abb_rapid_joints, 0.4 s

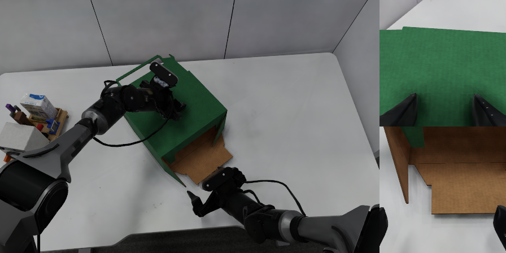R joints 55 93 -22 33 -28 -18, 234 -69 69, 62 45 -64, 58 -82 -2, 98. L joints -25 118 -90 -31 30 45, 454 4 137, 42 -52 -74, -77 -63 0, 50. Camera 12 -15 845, 45 -2 -89, -5 -100 0
T_ROB_R: MoveAbsJ [54.6,92.5,-21.6,33.4,-27.9,-18.2], vmax, fine, tool0;
T_ROB_R: g_MoveTo 98.3;
T_ROB_L: MoveAbsJ [-24.8,118.1,-89.9,-30.7,29.9,45.2], vmax, fine, tool0;
T_ROB_L: g_MoveTo 49.8;

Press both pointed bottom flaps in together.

T_ROB_R: MoveAbsJ [53.9,104.2,-29.8,30.2,-31.7,-15.2], vmax, fine, tool0;
T_ROB_R: g_MoveTo 99.2;
T_ROB_L: MoveAbsJ [-24.7,119.1,-89.3,-30.2,30.9,45.6], vmax, fine, tool0;
T_ROB_L: g_MoveTo 50.0;
